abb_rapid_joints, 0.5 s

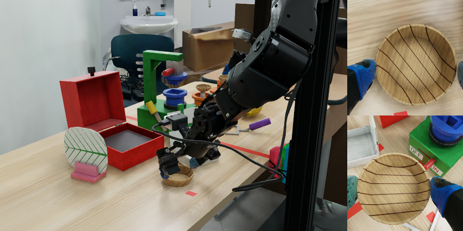R joints -8 39 -19 110 30 27 -29, 259 -65 185, 48 66 -57, 80 -60 -1, 64. L joints 14 -50 32 81 -45 1 11, 219 241 29, 55 -16 -82, -28 -96 0, 77. Camera -266 912 470, 56 -75 -34, -80 -60 -1
T_ROB_R: MoveAbsJ [-8.4,39.2,-19.3,109.5,30.1,27.4,-29.4], vmax, fine, tool0;
T_ROB_R: g_MoveTo 64.3;
T_ROB_L: MoveAbsJ [13.9,-49.8,31.9,80.7,-44.6,0.8,10.8], vmax, fine, tool0;
T_ROB_L: g_MoveTo 77.4;

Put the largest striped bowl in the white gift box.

T_ROB_R: g_MoveTo 56.8;
T_ROB_L: MoveAbsJ [17.9,-55.3,29.4,90.3,-47.8,4.5,14.1], vmax, fine, tool0;
T_ROB_L: g_MoveTo 70.6;
